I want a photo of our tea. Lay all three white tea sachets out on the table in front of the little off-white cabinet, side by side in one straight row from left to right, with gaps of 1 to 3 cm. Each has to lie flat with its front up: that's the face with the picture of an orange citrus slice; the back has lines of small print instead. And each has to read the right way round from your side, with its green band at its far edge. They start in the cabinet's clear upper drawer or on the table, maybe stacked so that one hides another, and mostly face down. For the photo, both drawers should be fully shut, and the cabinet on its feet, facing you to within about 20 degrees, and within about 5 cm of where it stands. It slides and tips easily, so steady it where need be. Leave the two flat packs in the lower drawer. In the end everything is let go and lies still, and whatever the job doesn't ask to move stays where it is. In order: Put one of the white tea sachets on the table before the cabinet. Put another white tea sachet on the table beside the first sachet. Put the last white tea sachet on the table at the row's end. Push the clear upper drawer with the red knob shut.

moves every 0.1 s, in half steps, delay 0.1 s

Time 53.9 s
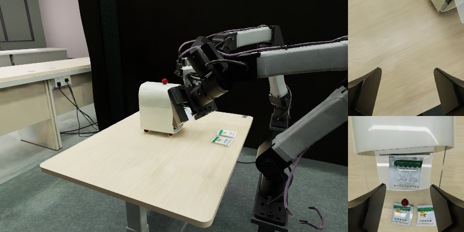C520 R515565479437574524539504592071 L510566419449559563577498564086

R482548493
R483550492
R486548493
R486548493
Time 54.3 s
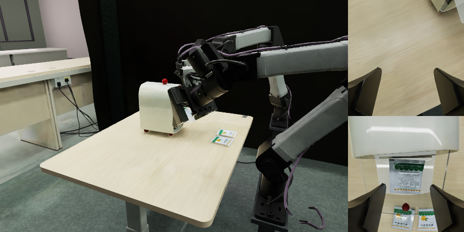C520 R514567479436573524539504592071 L510566419449559563577498564086

R486552493
R486552493501498493500
R489550494501498493500
R488548492501498493500
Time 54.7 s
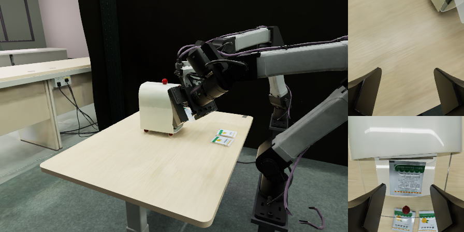C520 R513569479436573523539505592071 L510566419449559563577498564086

R490548493501498493500
R492548492501498493500
R492548492503498492500
R492546492503498492500
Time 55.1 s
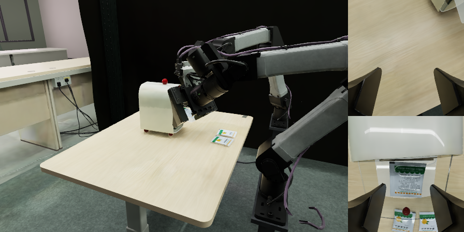C520 R513569479436573523539505592071 L510566419449559563577498564086

R495540494501498493500
R498524495
R498508496
hold
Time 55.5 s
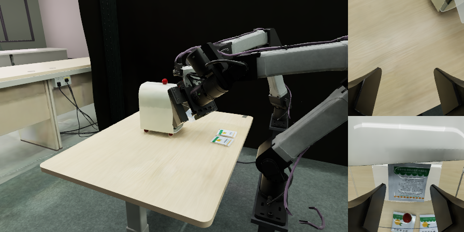C520 R512575479438575523538503592071 L510566419449559563577498564086

hold
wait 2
R500506500
R499512503
R499514503
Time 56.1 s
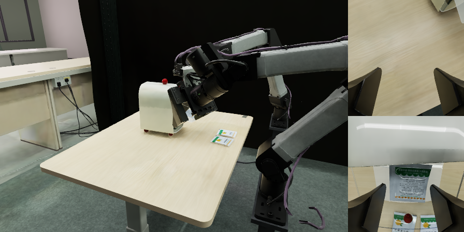C520 R512575478438575523538504592071 L510566419449559563577498564086

R499520503
R496520502
R496518502
R496516502
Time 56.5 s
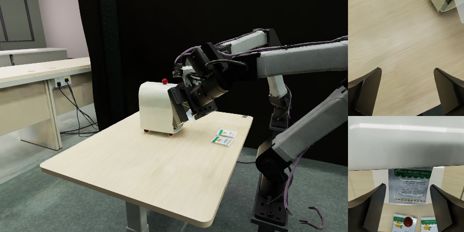C520 R512577479438575523538504592071 L510566419449559563577498564086

R499512503
R499508503
R500506500
R500504500
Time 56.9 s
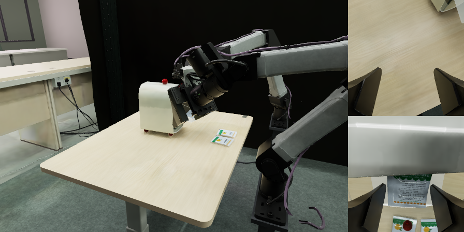C520 R511578479438575523538504592071 L510566419449559563577498564086

R500504500
R500504500
R500504500
R500504500
R502504499
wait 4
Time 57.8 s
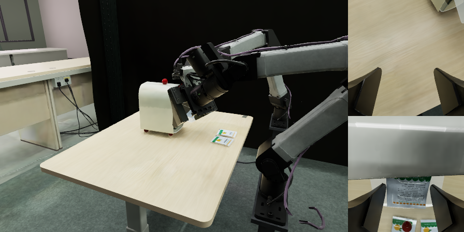C520 R511579479438575523538503592071 L510566419449559563577498564086

hold
R500500500500500500495
R500500500500500500495
R500500500500500500495
R500500500500500500495
R500500500500502500495
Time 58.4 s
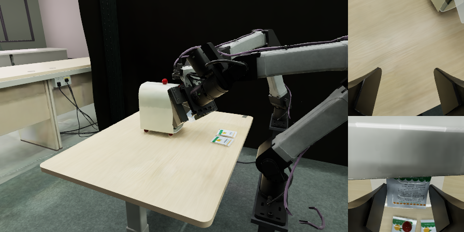C520 R511579479438575523538504592067 L510566419449559563577498564086

R500500500500500500495
R500500500500500500508
hold
hold
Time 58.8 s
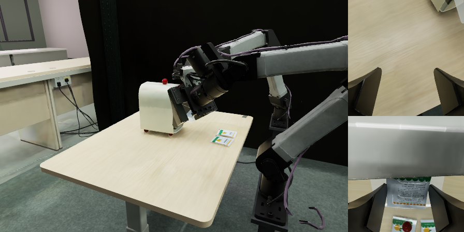C520 R511579479438575523538503592066 L510566419449559563577498564086

hold
R498490501 L521492517525492487500
R496480502 L540484537550484474500
R496460502 L562474556573478458500
R498440501 L571464571586478448500
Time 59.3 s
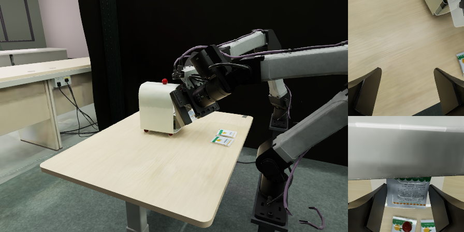C520 R511578479438575523538503592066 L514566421449554567572485567086

R507420501 L574458578593484439500
R519410503 L576456582596488431500
R537410499499502498500 L574452578594494425500
R551408497495502498500 L576446578592500422500
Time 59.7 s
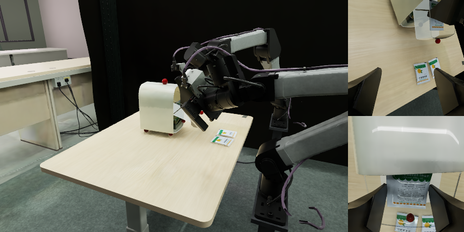C520 R510569478436574522538505592066 L525564431454536581555440558086

R561420495475506507500 L573440575589506419500
R569420487453508517500 L572438573587512415500
R572422479426508531500 L568436573577514422500
R555422471406508544500 L564434574570514431500
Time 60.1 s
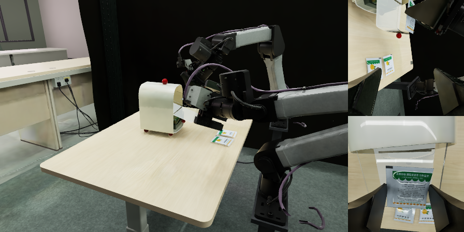C520 R519566479439577517541512590066 L538560442467517593525407526086

R539426461391504551500 L543440566550508451500
R524424456382502555500 L517448554534498469500
R518418446381494557500 L494450531525490487500
R521408440382486559500 L487460515518488496500
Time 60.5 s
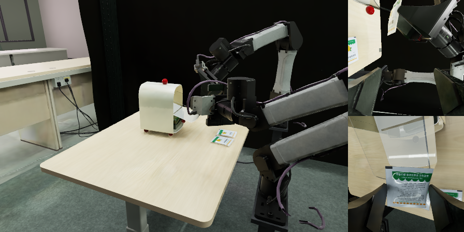C520 R530566479428568489541555573066 L548556452479506598500400506086

R529410437391476555500 L483470506513488499500
R532406440397468555500 L488478503508492499500
R532392444406462555500 L493484503506494499500
R533378452414460558500 L495488504504496500500
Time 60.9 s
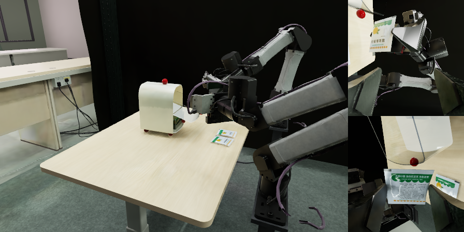C520 R537569474421545459529587539066 L546553453476502597499400501086

R529372448428462559500 L495490504
R525388443440462553500 L496494502
R514406443459470540500 L496496502
R507416447471480533500
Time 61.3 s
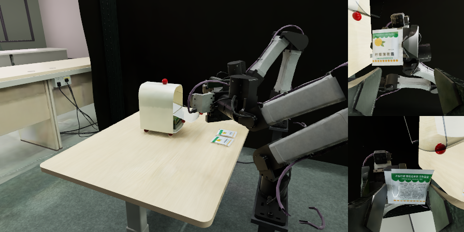C520 R539563468423516439511599512066 L546552453474500597499400499086

R507422462480486529500
R507432471486490524500 L501496502
R503440483489494520500 L500496500
R503444488490494517500 L500496500
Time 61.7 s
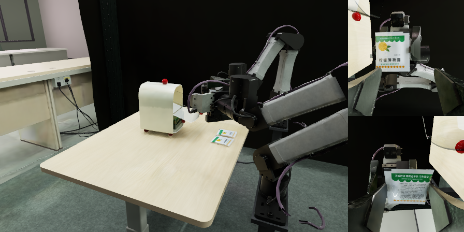C520 R540559464425507435504600506066 L546552453474499597499400499086

R503448488491494515500 L501496502
R503452488493494514500
R503456488495494513500
R502462490496496511500 L500496500
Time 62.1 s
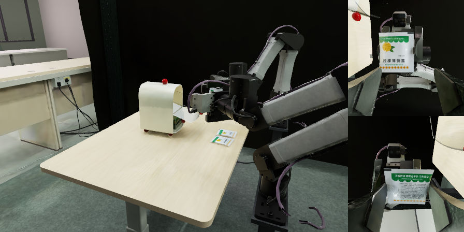C520 R540557463425504434502600504066 L546552453474499597499400499086

R502472495497498508500 L500496500
R502482499
R503488501
R503490501
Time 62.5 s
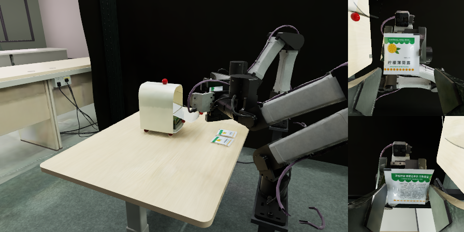C520 R540554462426501433499600502066 L546551453474499597500400499086

R501492502
hold
hold
hold
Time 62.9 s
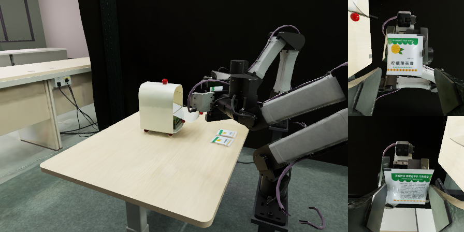C520 R540552462426499433497600502066 L546551453474499597500400499086

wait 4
L497506503498516501500
L494508507497530503500
L501506513499528503500
L523494516503524507500
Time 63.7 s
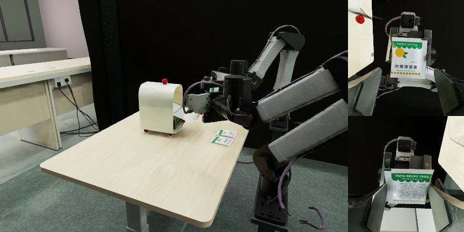C520 R540552462426499433497600502066 L543554454478503598496400502086

L537480519509518511500
L533478520509512511500
L522488521506506508500
L513492514503502507500
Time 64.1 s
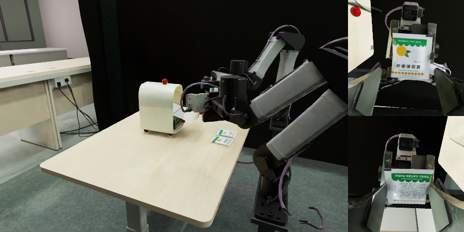C520 R540552462426499433497600502066 L547554457488502599497400502086

L506492513503498507495
L502494514503496507495
L502496514502496505500
L501496513502496505500
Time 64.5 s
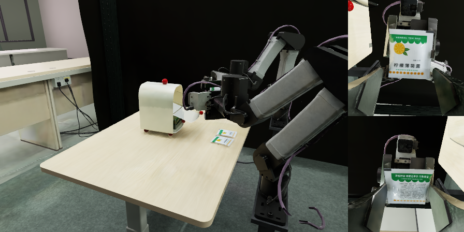C520 R540552462426499433497600502066 L549553459490502599498400502082

L500494511502494505500
L499494507502494505500
L496496506502496505500
L493496503502496505500
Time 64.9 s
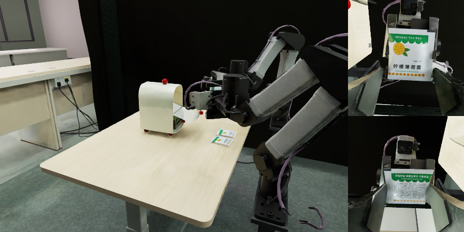C520 R540552462426499433497600502066 L550553460490502599498400502082

L495496502502496505500
L496496502502496505500
L496494502502496505500
L498496501502498505500
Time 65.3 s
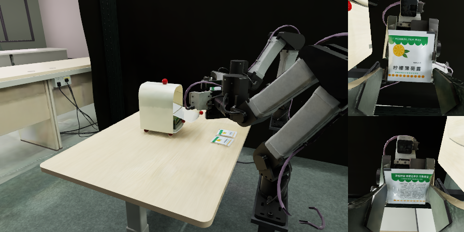C520 R540553462426500433498600502066 L549553461489502599498400501082

hold
hold
hold
hold
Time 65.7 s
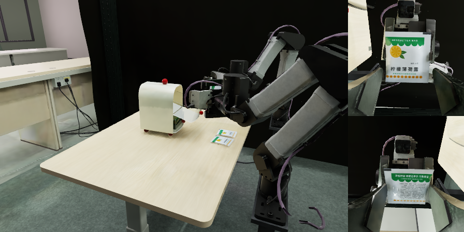C520 R540553462426500433498600502066 L549552461488500599500400500082

hold
hold
hold
L500504500
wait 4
L500502500500500500495
L500502500500500500495
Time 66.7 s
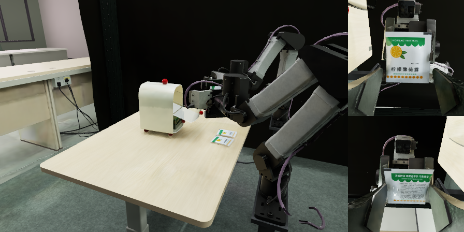C520 R540553462426500433498600502066 L549553461488500599501400500081

L500500500500500500494
L501500497500500500494
L501500497500500500494
L501500497500500500494
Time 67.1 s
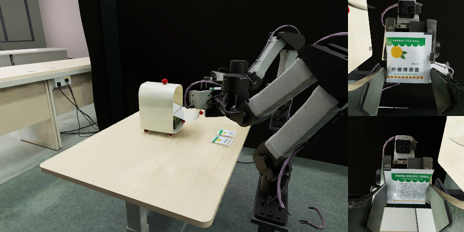C520 R540553462426500433498600502066 L549553461488500599500400500073

L501500497500500500494
L501500497500500500494
L502500499500500500494
L502500499500500500495
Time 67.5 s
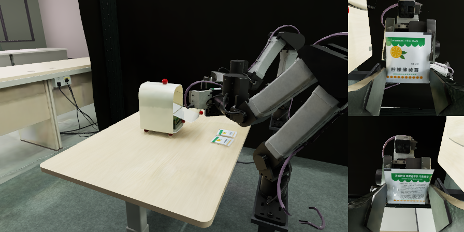C520 R540553462426500433498600502066 L549553461488500599500400500068

L501500497500500500495
L501500497500500500507
L502500499
hold
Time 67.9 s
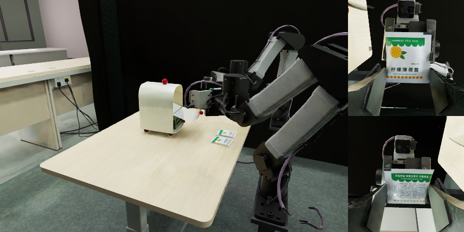C520 R540553462426500432498600502066 L549552461488500599501400500068

hold
hold
R500500500500500500521 L500502500499500498504
R500500500500500500521
R500500500500500500513
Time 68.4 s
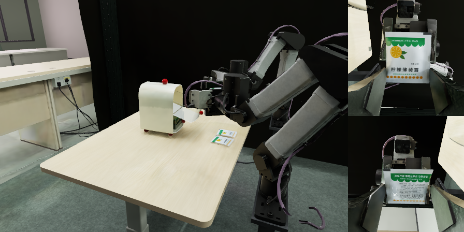C520 R540553462426500432498600502079 L549552461488500599501400500068

L500506500
L500506500
L500506500
R501502502 L500506500
R502502505 L500506500
R512500517 L499506498
R521500528 L498506496
R536498545505498502500 L489512481493498499500
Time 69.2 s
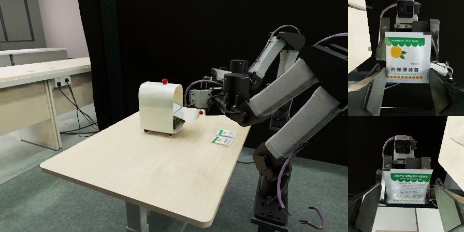C520 R540551463426499432496600502086 L549552461488500599501400500068

R548506558512496501500 L479514463490496498500
R547498541533492509500 L479528457476490500500
R540490517551486517500 L487546460461488500500
R532480492572482525500 L498572466440488503500
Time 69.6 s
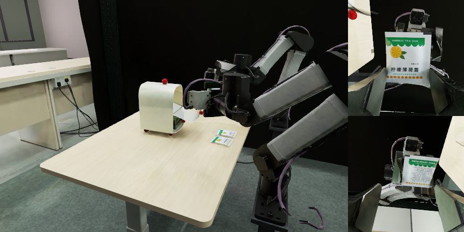C520 R545545471426496433489599507086 L547553456483503599501400504068

R519470485586482532500 L492582468426484507500
R507476486594484535500 L486588464413482517500
R502494490601484534500 L489600457401484524500
R458528510596482529494 L487606447392488537500
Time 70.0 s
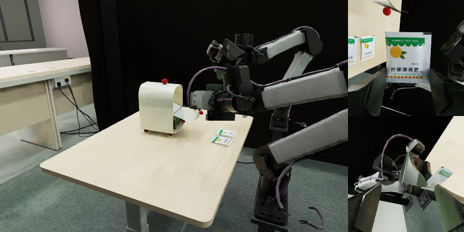C520 R547530469430504429464584540086 L547561453477532592503406533068

R415552536592480529494 L482608440386492544500
R368580557583478524489 L477608434386498553500
R349592569576472523490 L471598430386502559500
R349578569569466528489 L468582429393510565500
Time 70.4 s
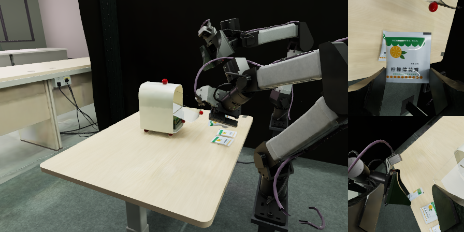C520 R531529474432520429447553566075 L549577449468568566520436575068

R354560565565460532491 L466564434400514566500
R366552558560460532489 L463560442419514558500
R376552555557460529491 L465560450435512551500
R413560541545468517492 L467546460457506537500
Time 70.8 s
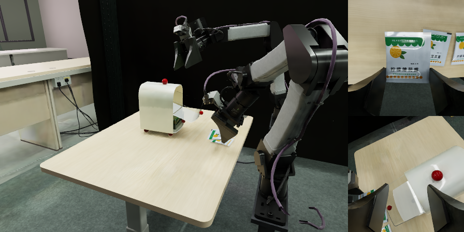C520 R503532485436529429431519570060 L548591442453581536539483590068

R443564530534474507500 L474538470474502525500
R482564514520480496500 L478524479483500516500
R498554505511484491500 L482512488490500511500
R508550503506490489500 L485504496493500510500
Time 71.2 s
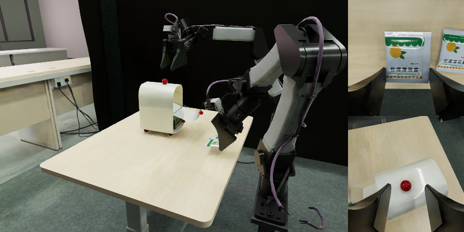C520 R492534489439535429424500565055 L546597438447580527542498591068

R505546502501492488500 L487504495495500509500
R503548503501494488500 L488504492492500508500
R503546501500494489500 L488504492492500508500
R501544502500496489500 L490504491494500507500
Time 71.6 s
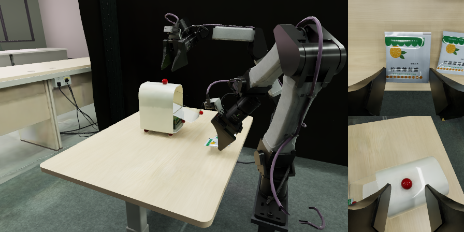C520 R493535490441536428423499563055 L545597438445579527542499591068

R500538500500496489500 L493502494495500504500
R502526499499498492500 L496502495
R502514499
hold
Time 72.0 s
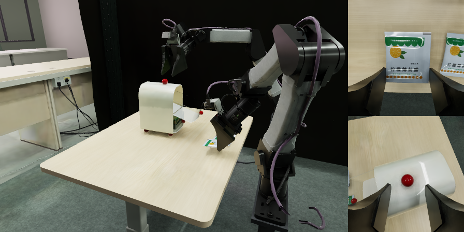C520 R493541490444539427421502562055 L544597438443579525542502591068

hold
hold
hold
R500494500
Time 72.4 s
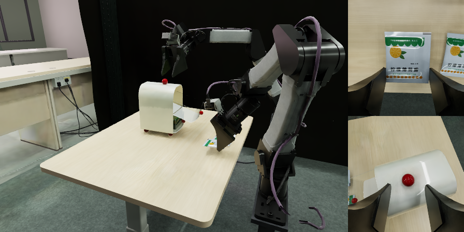C520 R493541490444539427421503562055 L544597438443578525542502591068

R500492500
R500492500
R500492500
R500494500
R500492500
R500492500
R500490500
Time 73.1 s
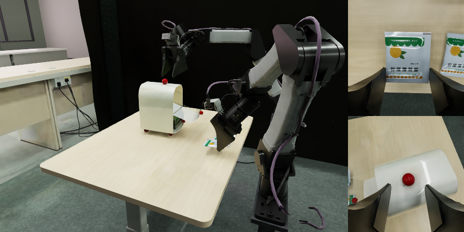C520 R493542490444539427421503562054 L544597438443578525542502591068

R500490500
R500490500 L506512504
R500492500 L508522508503498501500
R500492500 L508530508
R500492500 L506526513507498501500
R500492500 L501514517510498502500
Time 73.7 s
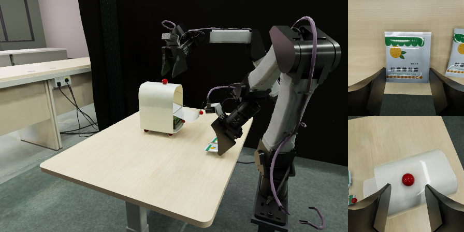C520 R493542490444539427421503562054 L545602436444580522543505590067

R501492502 L499508518510498502500
R501492502 L498502516510498502500
R500492500 L499502512507498501500
R502492499 L500502509505498502514
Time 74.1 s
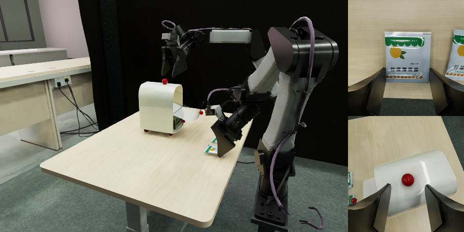C520 R493542490444539427421503562054 L545603437443579524543503590067

R502494499 L501502506503498501512
R500494500 L502502504503498501509
R500494500 L502502504
R500496500 L503502503
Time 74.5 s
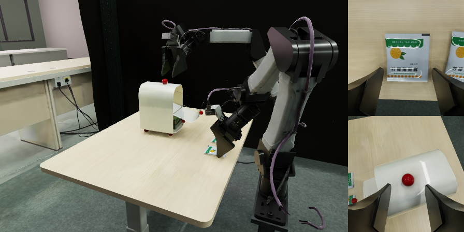C520 R493541490444539427421503562054 L545603438443578525542502591079

R500496500
hold
hold
L502494499
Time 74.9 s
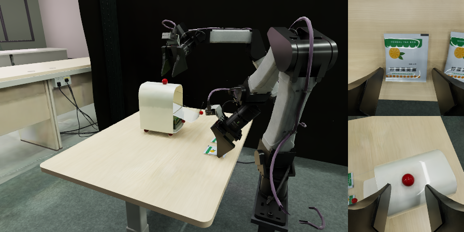C520 R493541490444539427421503562054 L545603438442578525541501591079

L502486499
L502470505
L502452514
L505450546
L506458572504500498500
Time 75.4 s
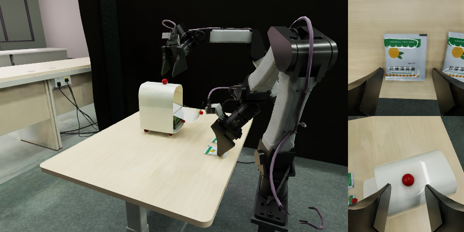C520 R493541490444539427421503562054 L545601440442578525542501591079

L508476571
L507486560498500496500
L507484556
L508482553
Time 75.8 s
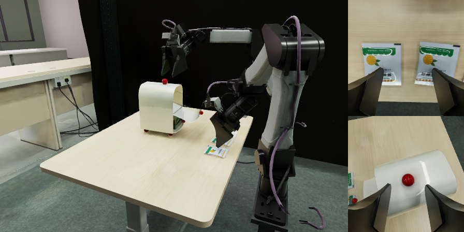C520 R493541490444539427421503562054 L546599451443578526542500591079

L510484546
L507486534
L505486526
L505486522501500497500
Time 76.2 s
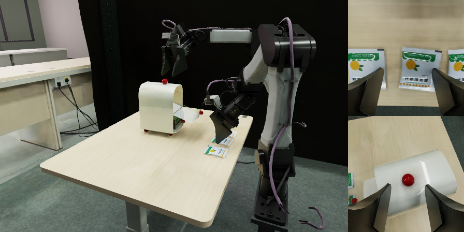C520 R493541490444539427421503562054 L547599458443578527542500591079

L507486521
L509488520
L509488525
L508488523
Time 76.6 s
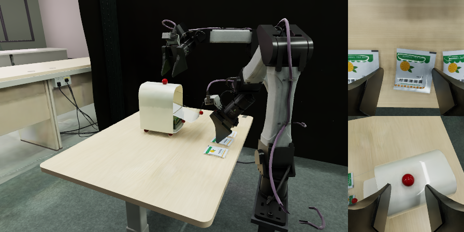C520 R493541490444539427421503562054 L548600460444578527542499591079

L506486517
L503484512
L504484509
L503484507
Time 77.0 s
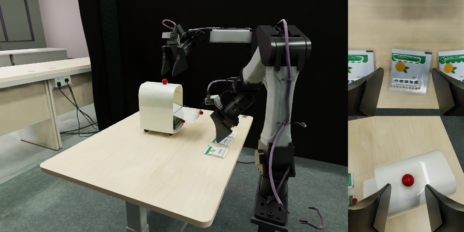C520 R493541490444539427421503562054 L548600462444578527542499591079

L502486505
L502494499
L501498497
hold
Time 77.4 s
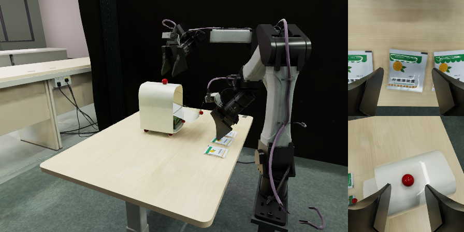C520 R493541490444539427421503562054 L548598463444578527542499591079

hold
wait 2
L503512501
L502522499
L502526499
